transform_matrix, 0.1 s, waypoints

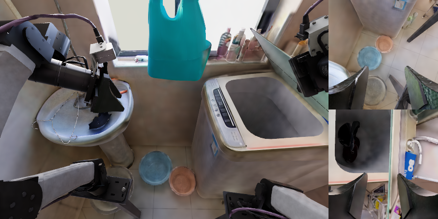R 248 -342 800, 78 -20 -59, 14 -86 49, 51. L 173 186 762, 36 -75 -56, -89 -46 4, 60. Camera -107 5 1034, 68 11 -73, 13 -99 -3
right matrix: 0.606 0.145 0.782 0.248 0.469 -0.859 -0.205 -0.342 0.642 0.491 -0.589 0.800; gripper: 0.051
left matrix: 0.282 -0.888 0.364 0.173 -0.482 -0.459 -0.747 0.186 0.830 0.035 -0.557 0.762; gripper: 0.060

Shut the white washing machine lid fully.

right matrix: 0.745 0.115 0.658 0.233 0.430 -0.836 -0.340 -0.318 0.511 0.536 -0.672 0.757; gripper: 0.050
left matrix: 0.279 -0.890 0.362 0.173 -0.475 -0.455 -0.753 0.186 0.834 0.038 -0.550 0.762
